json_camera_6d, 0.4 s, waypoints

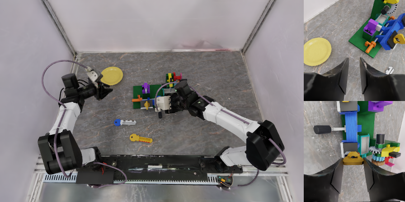R 102 4 936, -52 -3 85, -4 -100 -6, 43. L -216 -68 931, 74 -41 54, 65 66 -39, 23. Camera 962, -3 -48 -88
{"right": {"position": [0.102, 0.004, 0.936], "rotation": [-0.853, 0.067, -0.518, -0.042, -0.997, -0.060], "gripper": 0.043}, "left": {"position": [-0.216, -0.068, 0.931], "rotation": [0.194, -0.636, -0.747, 0.645, 0.656, -0.392], "gripper": 0.023}}

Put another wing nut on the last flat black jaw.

{"right": {"position": [0.106, 0.013, 0.952], "rotation": [-0.859, 0.068, -0.507, -0.059, -0.998, -0.034], "gripper": 0.000}, "left": {"position": [-0.216, -0.068, 0.930], "rotation": [0.194, -0.636, -0.747, 0.645, 0.657, -0.391], "gripper": 0.023}}
